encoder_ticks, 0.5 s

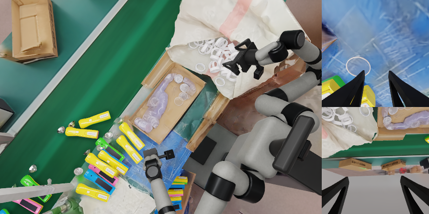R joints 51 79 120 -137 24 -66 -91, 276 -259 389, 65 -3 -76, 5 100 1, 89. L joints -23 80 -50 -123 -36 -5 -60, 323 264 35, -2 -1 -100, -76 65 1, 40. Camera 287 244 1298, 12 -18 -98, -83 -55 0
2625,2946,3417,495,2321,1298,1008,89,1783,2961,1478,653,1638,1991,1360,40

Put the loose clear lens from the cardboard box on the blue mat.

2625,2946,3417,495,2321,1298,1008,89,1767,2814,1557,842,1633,1667,1282,56
